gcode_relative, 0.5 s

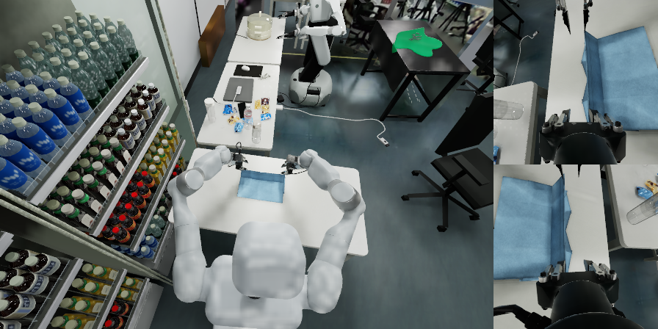R 718 -151 103, 30 37 -88, 95 -8 30, 40. L 732 75 105, 33 -43 -84, -91 7 -40, 39. Camera -90 23 1309, 57 4 -82, 7 -100 0

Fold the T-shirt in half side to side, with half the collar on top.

T1 G91 G1 X1.9 Y0.5 Z16.8 A0.0 B-2.5 C0.3 S40.1
T2 G91 G1 X1.3 Y2.0 Z15.7 A-0.3 B-2.7 C0.1 S40.1
